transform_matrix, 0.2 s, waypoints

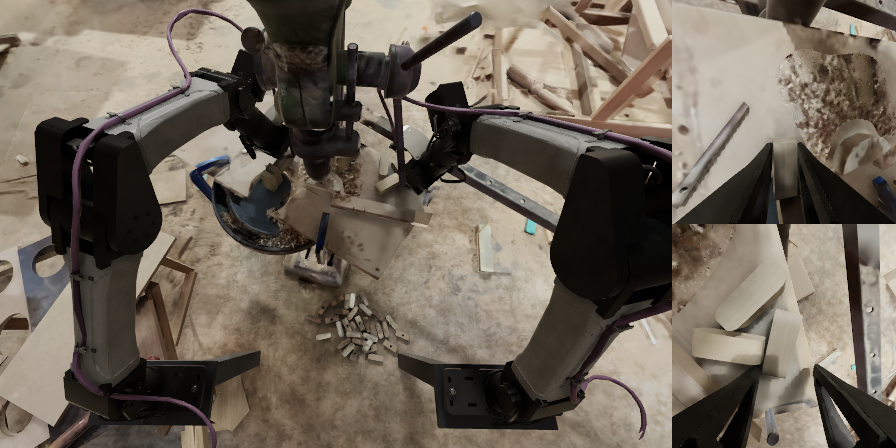R 434 -197 19, 19 15 -97, 67 -74 2, 55. L 493 100 27, 16 -36 -92, -51 -83 24, 24. Camera 96 -15 612, 35 0 -94, 1 -100 1
right matrix: 0.714 0.674 0.189 0.434 0.657 -0.739 0.151 -0.197 0.241 0.016 -0.970 0.019; gripper: 0.055
left matrix: 0.846 -0.509 0.157 0.493 -0.431 -0.828 -0.360 0.100 0.313 0.237 -0.920 0.027; gripper: 0.024

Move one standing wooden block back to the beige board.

right gripper: 0.054
left matrix: 0.834 -0.456 0.309 0.525 -0.340 -0.868 -0.363 0.144 0.434 0.197 -0.879 0.089; gripper: 0.013
